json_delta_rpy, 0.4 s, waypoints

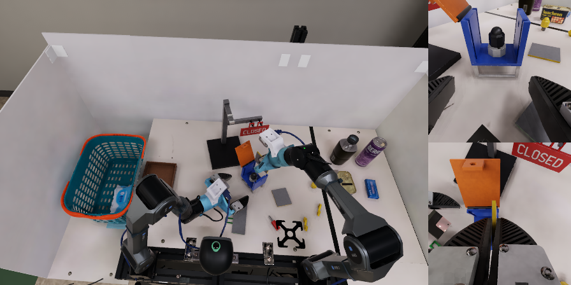R 335 -117 175, 43 32 -85, 60 -80 1, 5. L 277 -31 41, 57 -75 -33, -80 -60 0, 96. Camera -142 44 952, 57 2 -82, 6 -100 1

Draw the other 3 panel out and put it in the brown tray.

{"right": {"position": {"x": -12.9, "y": 33.1, "z": 17.0}, "rotation": {"roll": 8.2, "pitch": 4.9, "yaw": -0.8}, "grip": 0.00}, "left": {"position": {"x": 0.5, "y": -0.2, "z": -1.8}, "rotation": {"roll": 0.2, "pitch": 0.3, "yaw": 0.1}, "grip": 1.00}}
